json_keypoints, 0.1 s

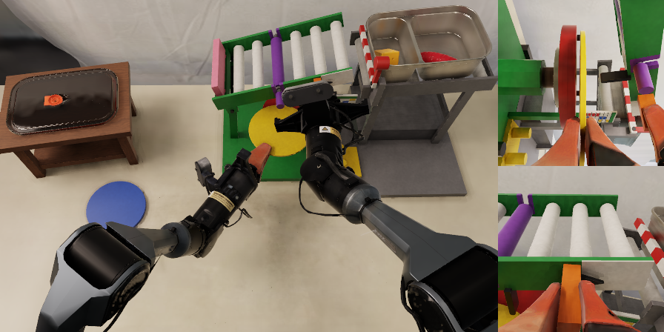R 514 -149 243, 96 -9 -26, -1 -95 31, 15. L 455 -45 138, 82 -58 1, 0 1 100, 4. Camera -2 -8 849, 51 -1 -86, -2 -100 0
{"right": {"points": [398.8, -137.6, 274.0, 514.3, -131.9, 237.4, 514.1, -165.2, 248.4]}, "left": {"points": [356.6, 24.5, 137.3, 454.7, -44.6, 149.8, 454.7, -44.7, 126.0]}}

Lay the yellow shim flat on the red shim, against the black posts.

{"right": {"points": [398.8, -137.6, 274.1, 514.2, -139.0, 239.7, 514.1, -158.0, 246.0]}, "left": {"points": [369.3, 15.7, 132.4, 467.5, -53.4, 141.6, 467.3, -53.5, 121.6]}}
